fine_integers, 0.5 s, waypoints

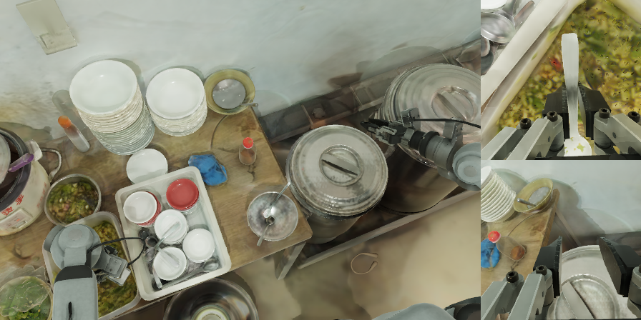R 530 -345 228, 81 31 -50, 12 -92 -37, 36. L 480 443 104, 6 4 -100, -66 75 -1, 9. Camera 162 212 1280, 36 -17 -92, -42 -91 0
52975,-34528,22760,-24262,968,-12866,3638,48026,44328,10443,-10794,28784,295,948

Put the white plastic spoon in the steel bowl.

52966,-34530,22769,-24266,989,-12875,3744,47280,33969,15103,-13887,27877,-321,0
